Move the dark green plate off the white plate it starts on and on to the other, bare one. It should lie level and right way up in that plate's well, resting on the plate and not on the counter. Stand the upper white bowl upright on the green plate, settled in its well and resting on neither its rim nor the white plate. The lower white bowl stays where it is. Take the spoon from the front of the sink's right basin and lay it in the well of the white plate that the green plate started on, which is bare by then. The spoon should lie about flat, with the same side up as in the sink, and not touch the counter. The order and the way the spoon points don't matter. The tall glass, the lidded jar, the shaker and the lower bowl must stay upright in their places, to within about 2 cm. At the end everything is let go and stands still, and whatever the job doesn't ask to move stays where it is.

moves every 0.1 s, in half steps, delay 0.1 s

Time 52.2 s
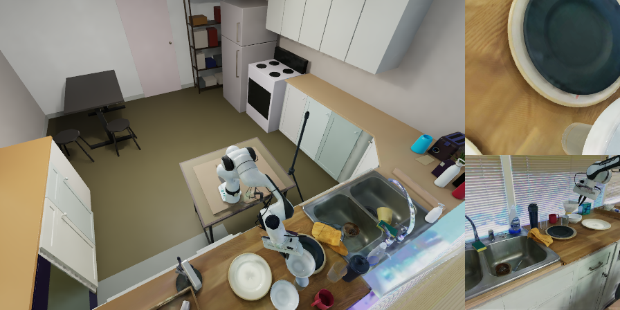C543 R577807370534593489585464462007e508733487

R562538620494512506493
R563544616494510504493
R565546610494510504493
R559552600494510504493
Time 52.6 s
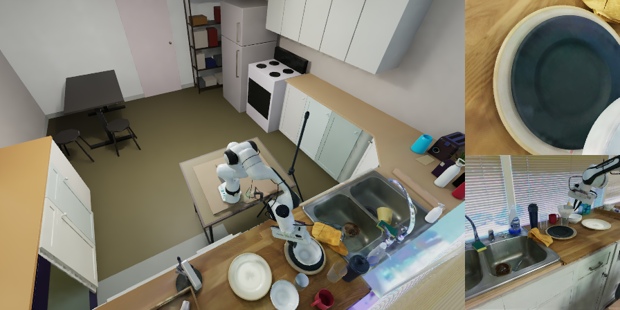C543 R591813388533594489586465462007e511729496

R553558590494512504493
R532568567494510504493
R513576548494510504493
R491582524492510504493
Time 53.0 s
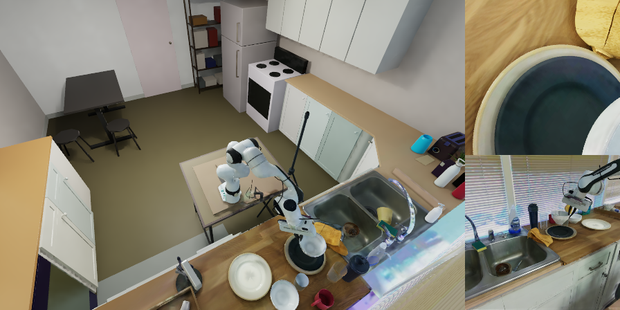C543 R603822401533594489585465461007e514729499

R482588507492510504493
R480578497494508504493
R482568495494506506493
R486552492494506506493
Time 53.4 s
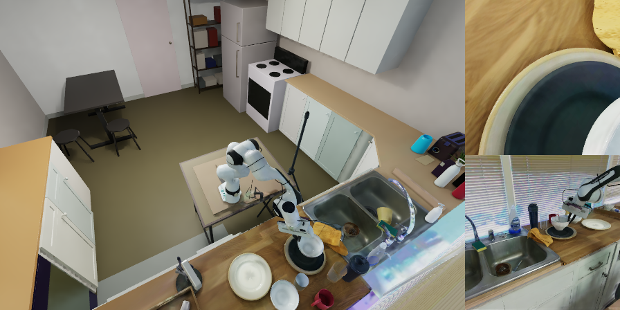C543 R603833404533594489585465460007e515730497

R486542494492506504493
R488534496492506504493
R486532498492506504493
R484524498492504506493
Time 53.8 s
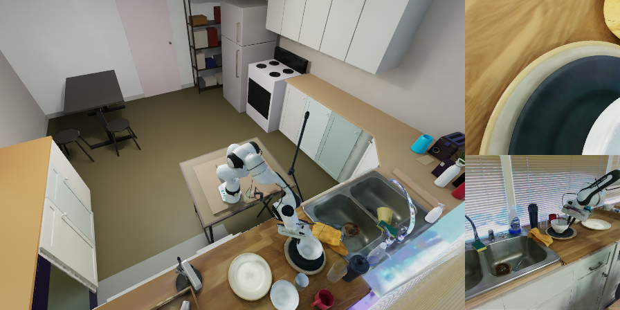C543 R604839403533594489584465459007e515731493

R484516498492504506493
R484510498492506506493
R484506498492506504493
R484506496492506504523
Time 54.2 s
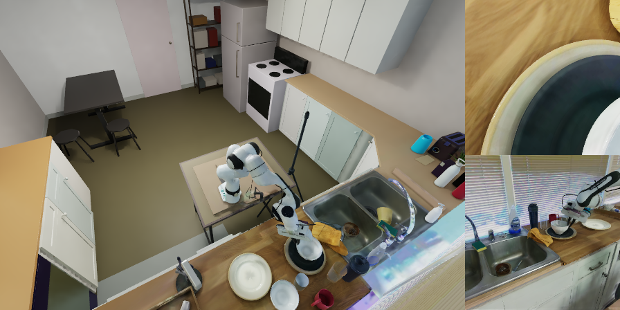C543 R604841403533594489585465459007e515732492

R484506498492506506523
R482508503494504506516
R482510511496502506500
R484508510
